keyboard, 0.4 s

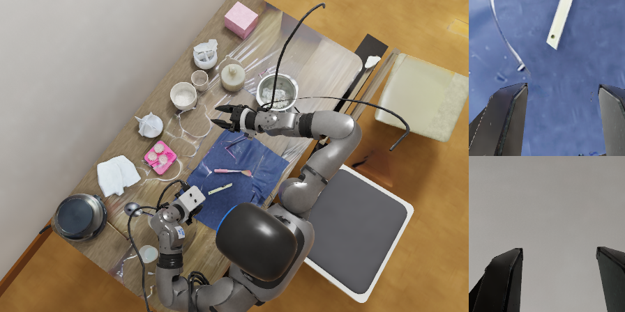R -49 972 367, -86 42 30, -33 1 -94, 32. L -111 1114 146, 44 80 40, 63 5 -78, 31. Camera 1202, 0 97 25, 100 0 0

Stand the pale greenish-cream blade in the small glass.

R> d9 r1 w22 L> d7 f6 w10 k2 e5 j1 x1
